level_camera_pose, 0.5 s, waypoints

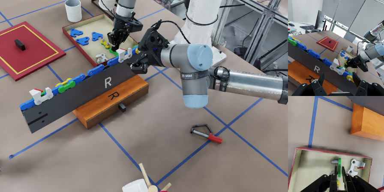R -83 866 1064, -22 95 -23, -65 -32 -69, 18. L 7 665 789, -63 51 59, 44 -40 80, 86. Camera 904, 5 75 66, 100 -7 0
R479717516478595477435468431018 L502666447437551559544460580086

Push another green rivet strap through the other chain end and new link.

R478721515478595477435468431018 L506655443427542554496418557086
